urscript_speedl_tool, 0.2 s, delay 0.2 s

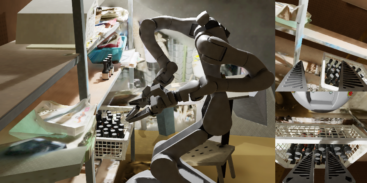R -56 800 1743, -64 77 6, -9 1 -100, 36. L -35 650 1481, -91 39 14, 2 -31 95, 119. Camera 652, 0 34 94, 100 0 0

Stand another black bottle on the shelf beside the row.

speedl(in_tool([0.001, 0.000, 0.008, 0.00, 0.00, 0.00]), a=5) # right
rq_move(177) # right
speedl(in_tool([0.000, 0.000, 0.000, 0.00, 0.00, 0.00]), a=5) # left
rq_move(2) # left
